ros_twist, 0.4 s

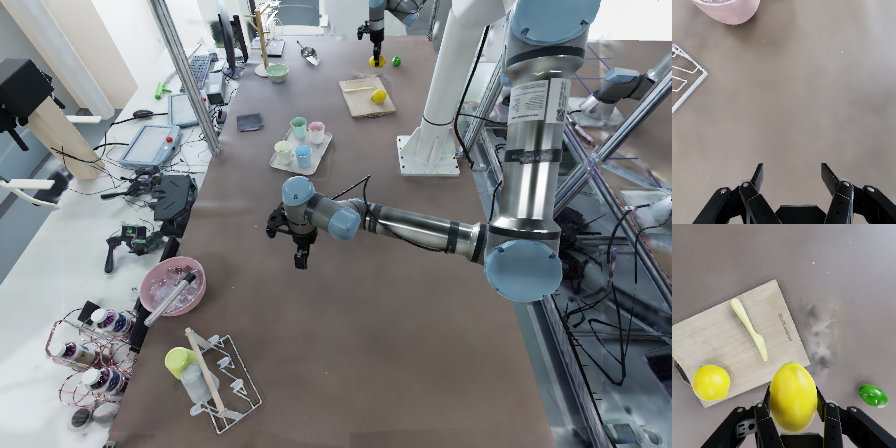R 202 -590 140, -14 0 -99, -18 -98 3, 63. L 498 635 161, 0 0 -100, -18 -98 0, 87. Camera 400 1125 1028, 1 -58 -82, -100 -2 0

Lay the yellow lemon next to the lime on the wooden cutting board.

right_twist: {linear: {x: 0.068, y: 0.094, z: -0.058}, angular: {x: 0.00, y: 0.00, z: 0.00}}
right_gripper: {position: 0.023}
left_twist: {linear: {x: 0.000, y: 0.000, z: 0.000}, angular: {x: 0.00, y: 0.00, z: 0.00}}
left_gripper: {position: 0.088}
